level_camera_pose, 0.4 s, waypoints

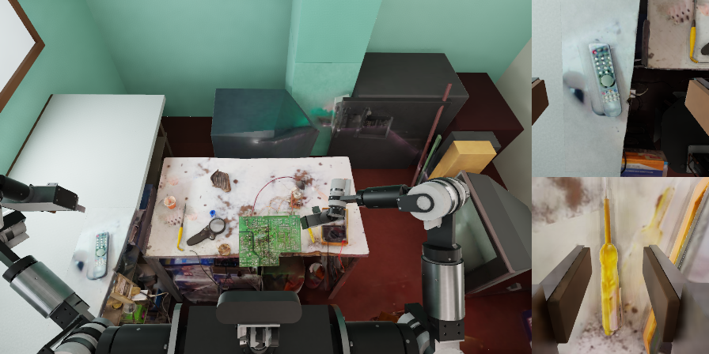R 218 1141 558, -8 94 34, 97 0 24, 27. L -550 790 420, -1 96 28, 100 0 3, 74. Camera 1212, 2 83 56, 100 -2 0
R555785389492594534597500524027 L363697355499596528600500503074

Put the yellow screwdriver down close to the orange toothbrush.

R554786386491594533596500526028
